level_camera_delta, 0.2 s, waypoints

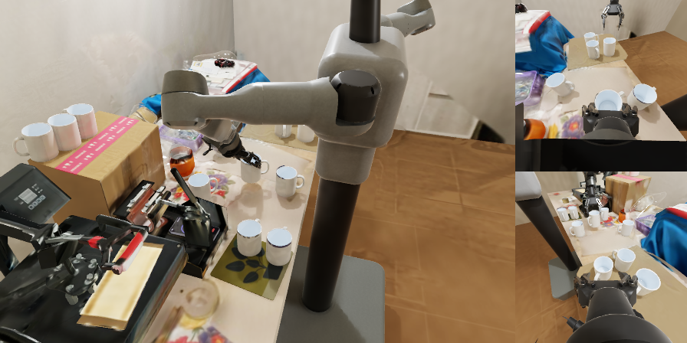R 267 786 1436, -48 73 -49, -72 0 70, 89. L -18 815 1068, 34 80 49, 82 0 -57, 77. Camera 918, 0 62 78, 100 -1 0

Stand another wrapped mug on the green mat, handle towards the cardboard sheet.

R484500486500503499501 L501483488500494500460
